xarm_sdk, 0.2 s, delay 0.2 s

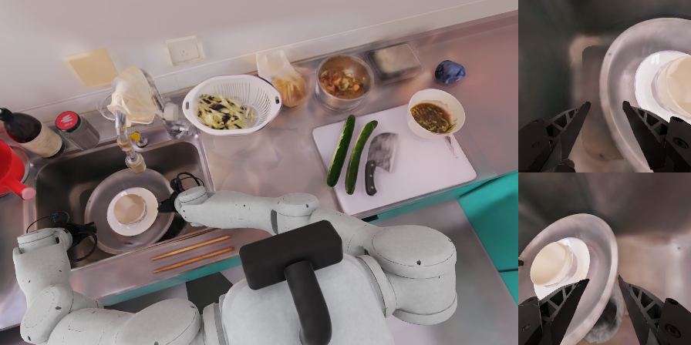R 449 255 89, 48 42 -77, 27 -91 -32, 52. L 434 560 81, 44 -5 -90, -5 -100 3, 58. Camera 30 52 1140, 37 -11 -92, -29 -96 0
right.set_servo_cartesian([449.4, 255.3, 89.4, -157.4, -33.1, 3.7])
right.set_gripper_position(542)
left.set_servo_cartesian([433.9, 559.8, 80.5, 178.2, -26.0, -2.3])
left.set_gripper_position(595)

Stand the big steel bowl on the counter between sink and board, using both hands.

right.set_servo_cartesian([454.0, 257.1, 69.9, -155.0, -34.3, 3.3])
right.set_gripper_position(0)
left.set_servo_cartesian([441.7, 556.0, 64.7, 178.2, -26.4, -2.3])
left.set_gripper_position(0)
